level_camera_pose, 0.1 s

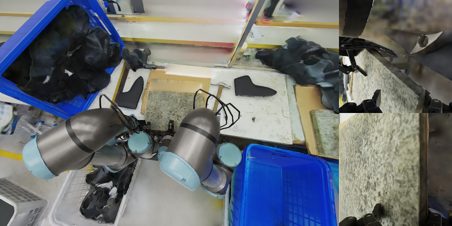R -56 972 266, 8 71 70, -8 70 -71, 66. L -224 955 268, 81 56 16, -55 83 -12, 67. Camera 981, -7 94 35, 100 8 0
R486743317508571570492570429066 L444739317581556516445583488067

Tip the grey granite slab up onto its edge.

R486741317508573568492568427026 L444737317581556515445582486066
